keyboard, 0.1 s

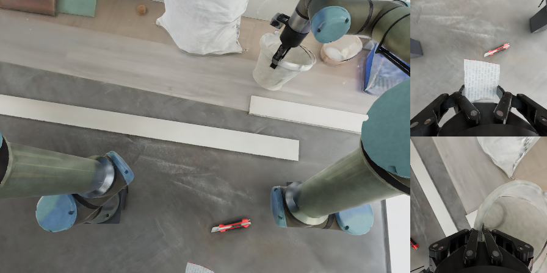R 283 648 462, -11 99 -13, 61 17 77, 5. L -28 632 -316, 0 100 0, 98 0 -22, 80. Camera 884, 0 97 24, 100 0 0

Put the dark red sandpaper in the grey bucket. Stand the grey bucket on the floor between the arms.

R> a31 r2 s25 q6 x5 L> x14
